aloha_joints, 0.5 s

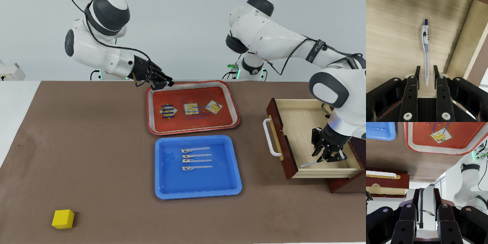R joints 9 -7 8 -119 56 105 73, 443 -62 292, -21 76 -62, -97 -26 0, 20. L joints 123 -58 -92 -87 -60 96 -71, 687 461 162, 10 2 -99, 96 25 11, 24. Camera 1049 -38 875, -59 3 -81, 2 100 2
[2.149, -1.004, -1.609, -1.527, -1.050, 1.684, -1.231, 0.27, 0.162, -0.117, 0.132, -2.072, 0.975, 1.838, 1.276, 0.22]

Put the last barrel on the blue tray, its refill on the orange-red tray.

[2.153, -1.011, -1.607, -1.521, -1.047, 1.680, -1.227, 0.27, 0.159, -0.123, 0.128, -2.074, 0.973, 1.831, 1.274, 0.22]
